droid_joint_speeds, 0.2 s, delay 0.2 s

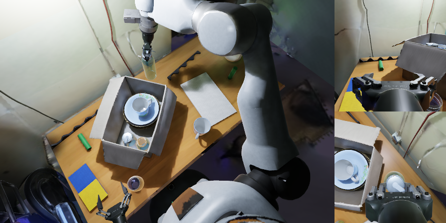R joints -122 -79 39 55 98 -32 -58, 658 -278 291, 14 6 -99, 77 -64 7, 45. L joints 136 -79 -36 -135 -11 -7 3, 294 211 150, 95 -16 -27, -16 -99 2, 102. Camera 147 11 963, 30 -25 -92, -63 -77 0

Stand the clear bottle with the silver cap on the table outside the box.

[-0.38, 0.09, 0.04, -0.37, 0.09, 0.06, -0.04, 1.00, 0.00, 0.00, 0.00, 0.00, 0.00, 0.00, 0.00, 0.00]
